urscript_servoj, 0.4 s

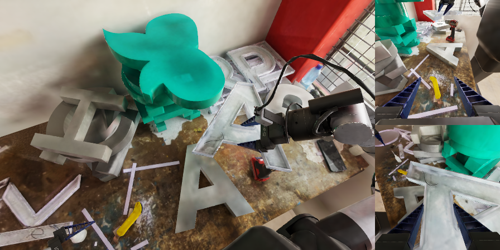R joints 44 -94 -82 -119 -130 68 -110, 343 -272 281, 53 54 -65, 72 -70 0, 70. L joints -22 69 25 -89 129 103 150, 326 271 226, 9 -90 -44, -100 -10 -1, 89. Camera 225 23 840, 40 -25 -88, -54 -84 0
servoj([0.7599, -1.6396, -1.4362, -2.0728, -2.2735, 1.1858, -1.9135]) # right
rq_move(82) # right
servoj([-0.3832, 1.2018, 0.4347, -1.5534, 2.2526, 1.7892, 2.6124]) # left
rq_move(36) # left

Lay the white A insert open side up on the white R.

servoj([0.7756, -1.6379, -1.4383, -1.9355, -2.2493, 1.2384, -1.9453]) # right
rq_move(184) # right
rq_move(33) # left
